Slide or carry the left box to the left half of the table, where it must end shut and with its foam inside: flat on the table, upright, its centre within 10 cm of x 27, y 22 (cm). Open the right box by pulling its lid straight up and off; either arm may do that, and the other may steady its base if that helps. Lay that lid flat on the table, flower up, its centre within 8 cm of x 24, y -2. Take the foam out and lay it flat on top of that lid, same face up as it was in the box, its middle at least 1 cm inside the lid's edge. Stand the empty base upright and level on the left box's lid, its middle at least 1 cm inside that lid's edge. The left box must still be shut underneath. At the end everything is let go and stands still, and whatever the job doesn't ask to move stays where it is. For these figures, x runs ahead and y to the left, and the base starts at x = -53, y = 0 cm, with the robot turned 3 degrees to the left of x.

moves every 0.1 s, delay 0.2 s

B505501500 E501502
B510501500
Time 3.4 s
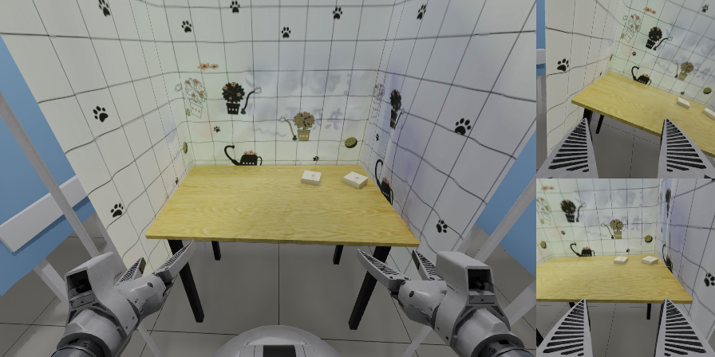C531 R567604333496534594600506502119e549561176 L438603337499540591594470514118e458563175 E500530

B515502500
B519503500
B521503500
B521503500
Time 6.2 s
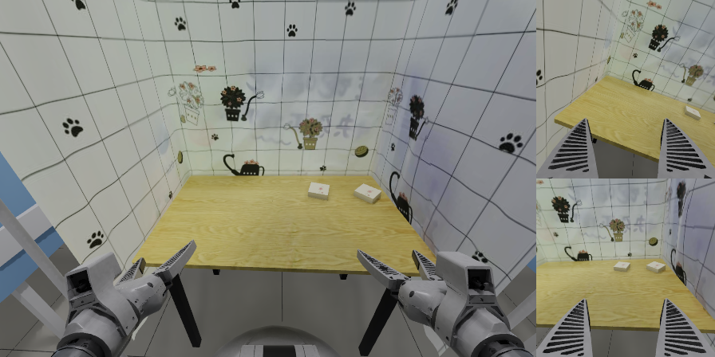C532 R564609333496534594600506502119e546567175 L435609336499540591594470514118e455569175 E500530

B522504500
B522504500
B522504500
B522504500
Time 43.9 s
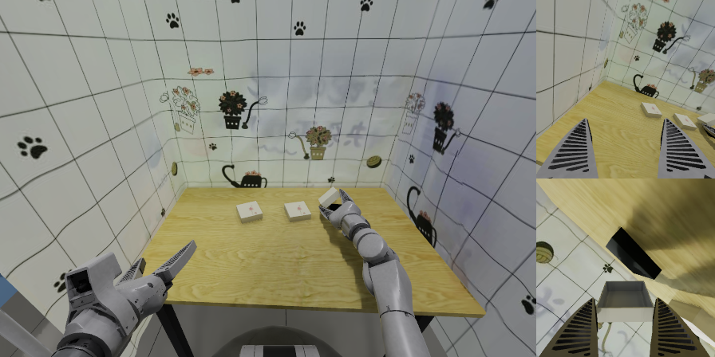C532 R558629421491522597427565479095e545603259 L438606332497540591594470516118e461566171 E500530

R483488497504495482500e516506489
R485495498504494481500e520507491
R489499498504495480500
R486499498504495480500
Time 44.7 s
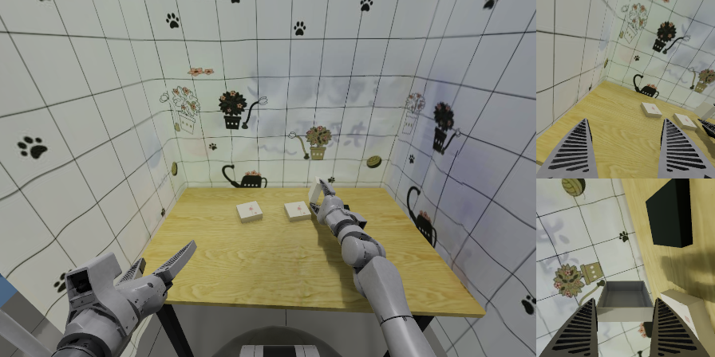C532 R542621419487514598469593482094e552606254 L438606332497540591594470516118e461566171 E500530

R481500499504494480500
R480502499504494480500
R481502500504495481500
R481502500504495481500
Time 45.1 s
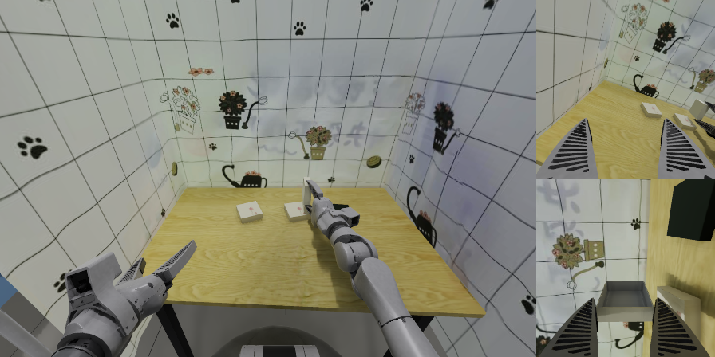C532 R533622417481513597501599487094e557606253 L438606332497540591594470516118e461566171 E500530

R480501500504495481500
R481501500504495481500
R481502500504495481500
R481503500504495481500
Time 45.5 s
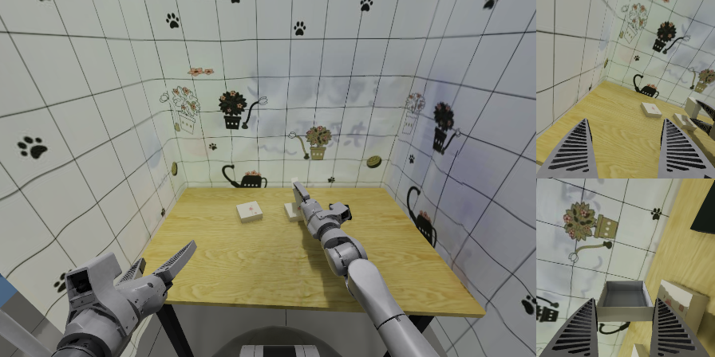C532 R524623416477512596528596494094e560607254 L438606332497540591594470516118e461566171 E500530

R481502500504495481500
R481502501504495481500
R481502501504495481500e501499507
R481502501504495481500e500499507
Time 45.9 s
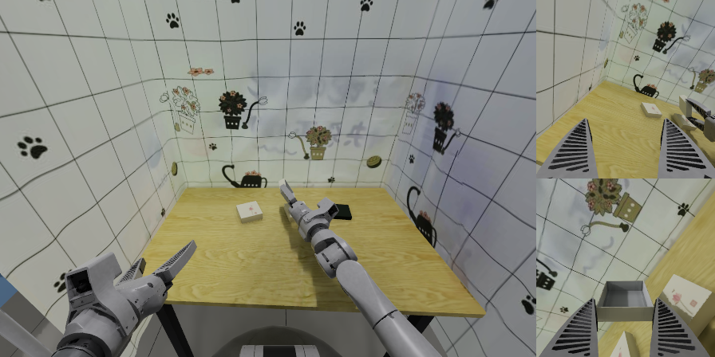C532 R514625414472513595552585503094e563607255 L438606332497540591594470516118e461566171 E500530

R477503499504494481500
R478504500504494481500
R479505501504495480500
R478506501504495480500
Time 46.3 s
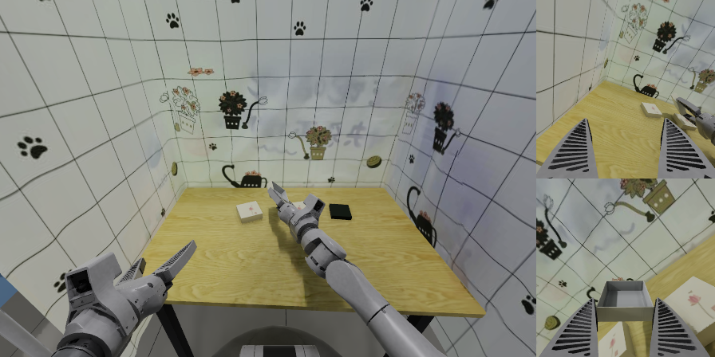C532 R506626413468514594572568514094e564606258 L438606332497540591594470516118e461566171 E500530

R478506501504495481500
R478507501504495481500
R477507501504495480500
R476508501504495480500
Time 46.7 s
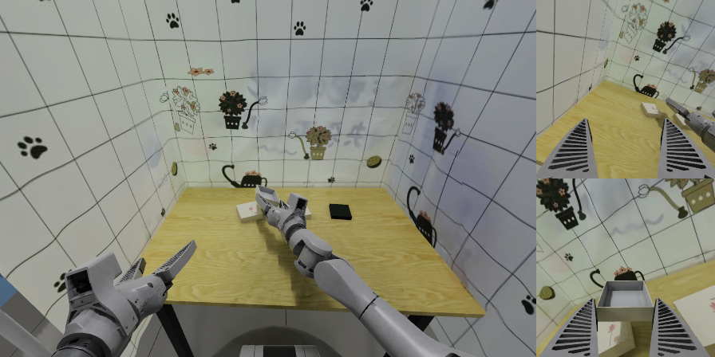C532 R496629412465517592586546524094e564605262 L438606332497540591594470516118e461566171 E500530

R476507502504495481500
R478506502504495482500
R482504502503496485500
R486504503503497488500e490497508
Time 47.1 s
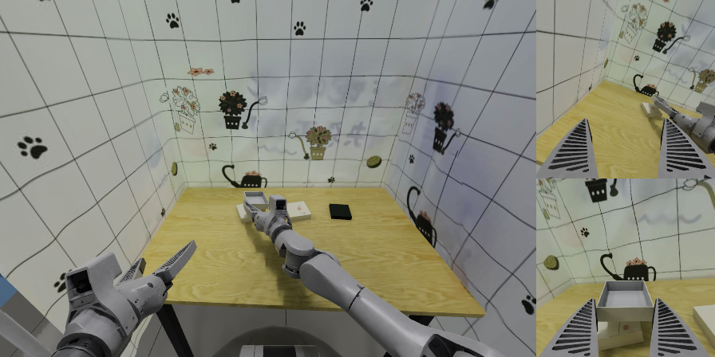C532 R487632411463521591592523532094e564604267 L438606332497540591594470516118e461566171 E500530

R494502503502499493500e492499503
R497506502500500497500
R501508502
R500509502500500498500
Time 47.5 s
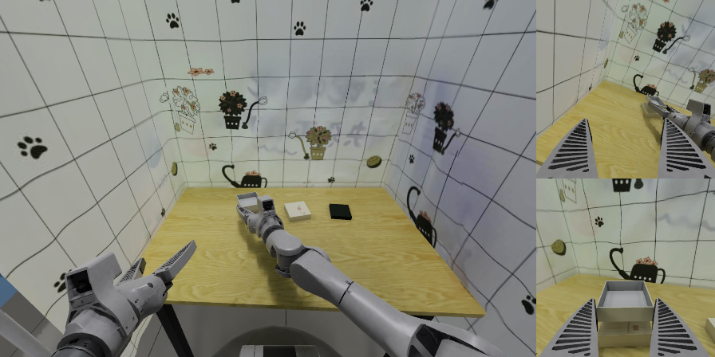C532 R481634411462523590593507537094e561603270 L438606332497540591594470516118e461566171 E500530

R499507502501500498500
R499505502
R499504502501500498500
R499504502
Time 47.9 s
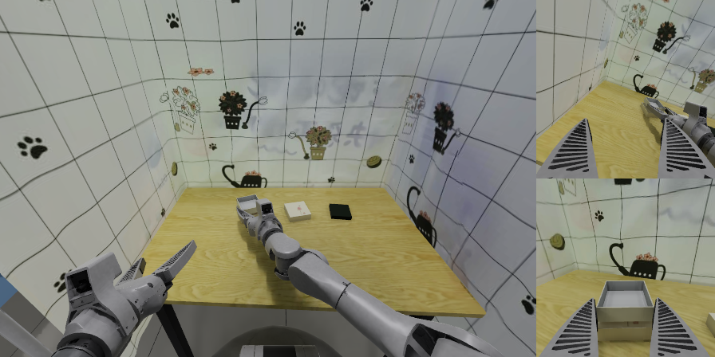C532 R480638411463524590593505537094e560603270 L438606332497540591594470516118e461566171 E500530

R500504502
R500503502
hold
hold
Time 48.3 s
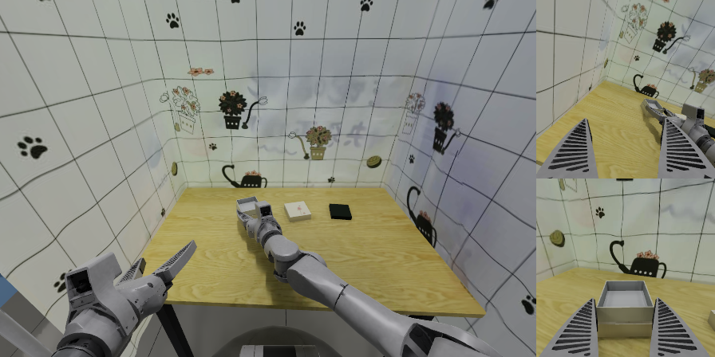C532 R480640411463524590593504537094e559603270 L438606332497540591594470516118e461566171 E500530

hold
hold
R501499501500500499514
R500499501500500499511
R500499500500500499506
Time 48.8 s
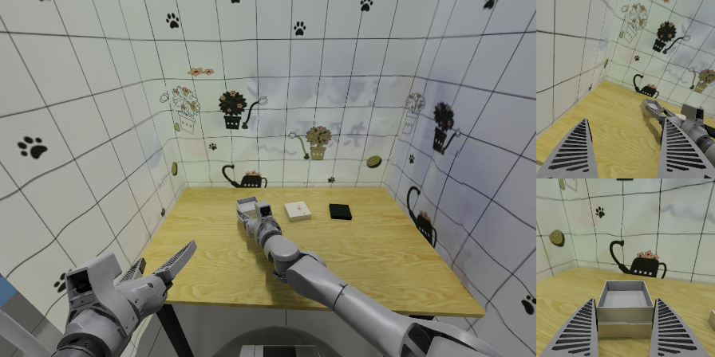C532 R480640411463524590593503537097e559603270 L438606332497540591594470516118e461566171 E500530

hold
R509488483
R517478466
R530486473500503500500
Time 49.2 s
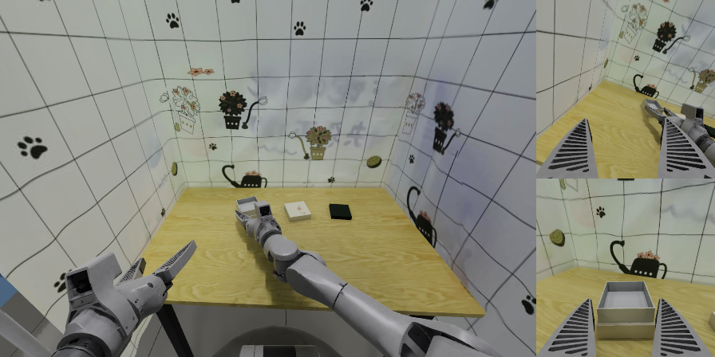C532 R480638410463524590593503538105e560603269 L438606332497540591594470516118e461566171 E500530

R539496487499505500500
R539500494499505500500
R538501498499505500500
R539503501499506500500e507502486
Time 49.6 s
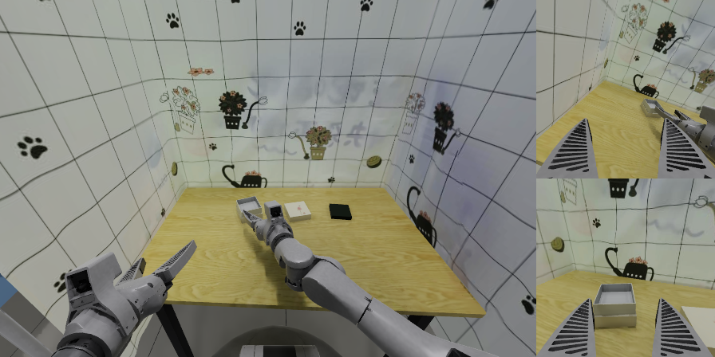C532 R491632402466523591594502534105e570605261 L438606332497540591594470516118e461566171 E500530

R540502502500507500500e505502486
R537504500500506500500
R539502502500506500500
R540500503500506500500
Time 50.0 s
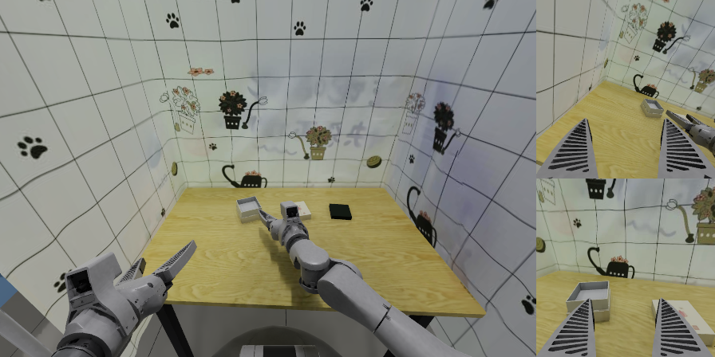C532 R505633403473523594596502527105e574606257 L438606332497540591594470516118e461566171 E500530

R539500502500506501500
R540500502500507501500
R540501502500507500500
R539501503500506500500
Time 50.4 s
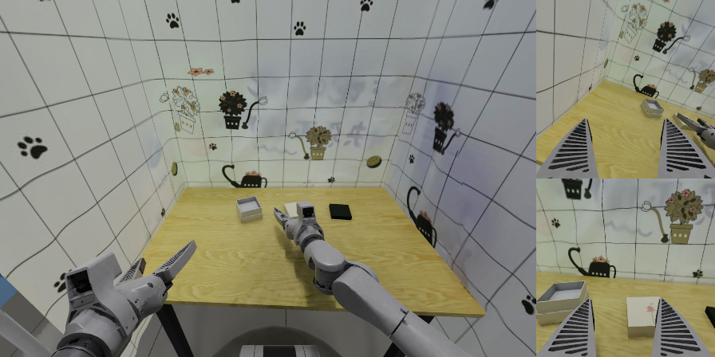C532 R517633404480523595598502520105e577606254 L438606332497540591594470516118e461566171 E500530

R540501503500506500500e502500491
R539501502500506500500e501501491
R536506500500506501500
R537507501500506501500
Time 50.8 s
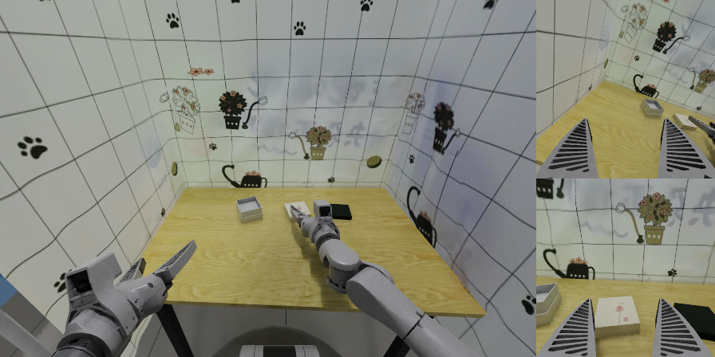C532 R534632406490522597599502510105e580606252 L438606332497540591594470516118e461566171 E500530

R539508502499506500500
R539510502499506500500
R539512502500506500500
R536512502500506500500
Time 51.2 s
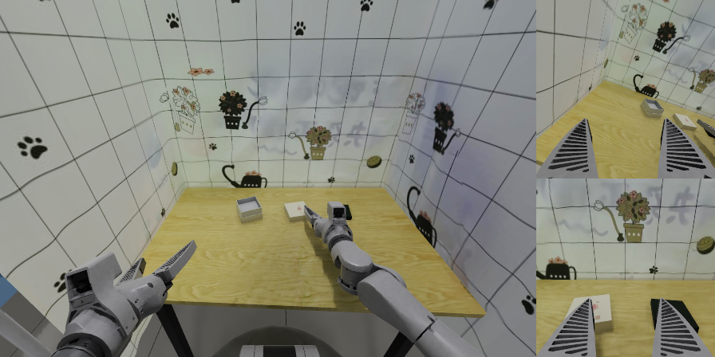C532 R548634408497522597600502503105e581606250 L438606332497540591594470516118e461566171 E500530

R524508501500504500500
R521507501
R522507501500503501500
R521507501500504500500e496501498
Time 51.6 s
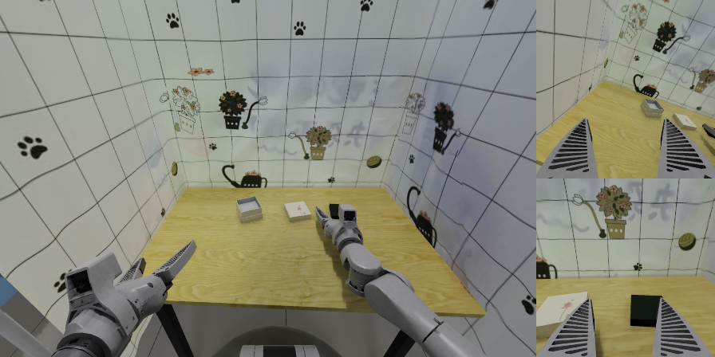C532 R558638409503522598600502497105e582605249 L438606332497540591594470516118e461566171 E500530

R516506500500503500500e495501498
R513505500
R512504500500502501500
R511503500
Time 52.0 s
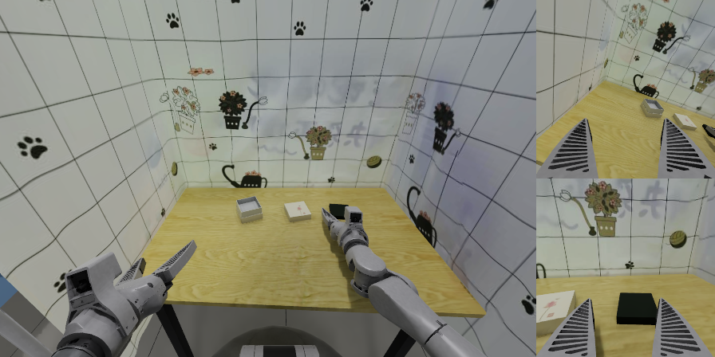C532 R564640409506522597600502494105e581606249 L438606332497540591594470516118e461566171 E500530

R510503500
R510503500499502500500
R510503500
R510502500
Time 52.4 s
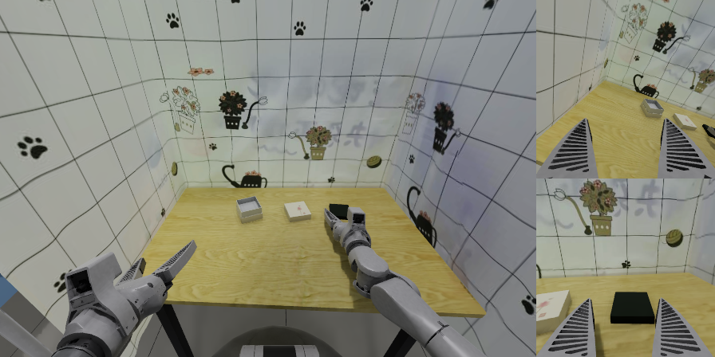C532 R567641409507522597600502492105e581605249 L438606332497540591594470516118e461566171 E500530

R508501501
R505502500
R504501500
R504501500
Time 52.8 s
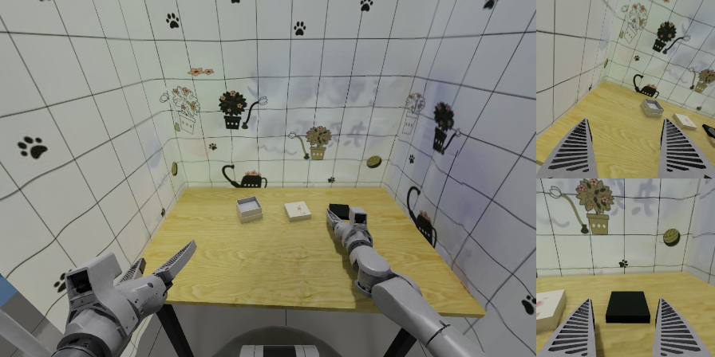C532 R568641410508522597600502492105e582605249 L438606332497540591594470516118e461566171 E500530

R504501500
R504501500
R503500500
hold
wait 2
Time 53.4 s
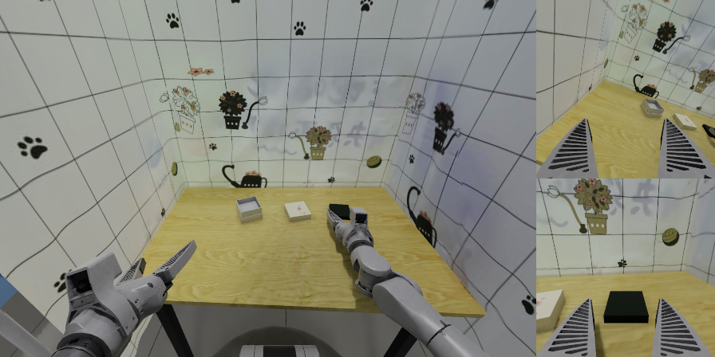C532 R569641410508522597600502491105e582605249 L438606332497540591594470516118e461566171 E500530

hold
R501511508500500500495
R503521516500500500495
R500516516501500500495
R498508512501500500495
R495502506501500500495
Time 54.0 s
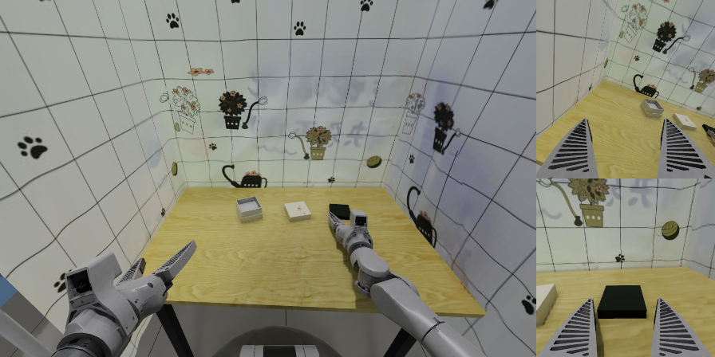C532 R571647413509523597600502490100e580606252 L438606332497540591594470516118e461566171 E500530

R495499503501499500495
R495498501501499500495
R496498501500499499495
R497499501500500499495
